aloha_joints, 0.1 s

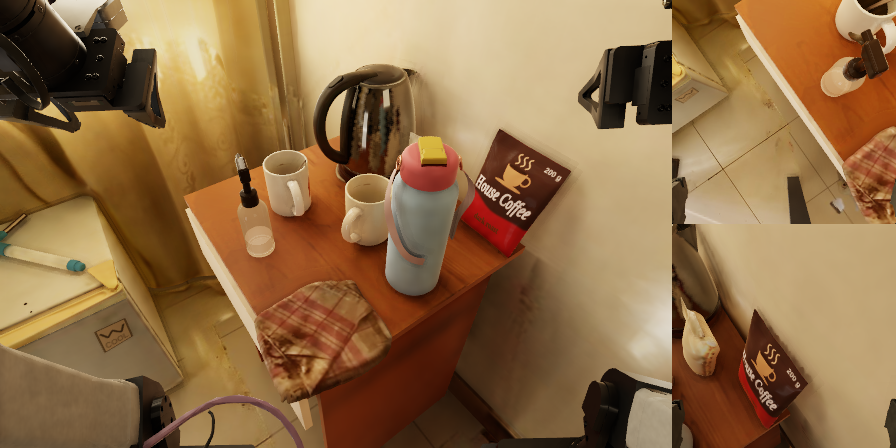R joints -19 48 60 -45 -16 -11, 271 -275 317, 85 0 -53, 0 -100 1, 90. L joints 13 74 90 -80 7 12, 271 270 308, 46 -2 -89, -2 -100 2, 90. Camera -110 31 510, 72 1 -69, -1 -100 -3
[0.223, 1.288, 1.578, -1.392, 0.124, 0.207, 1.00, -0.339, 0.843, 1.042, -0.778, -0.283, -0.192, 1.00]

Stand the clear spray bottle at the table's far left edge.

[0.201, 1.300, 1.606, -1.407, 0.111, 0.180, 0.61, -0.339, 0.843, 1.042, -0.778, -0.283, -0.192, 1.00]
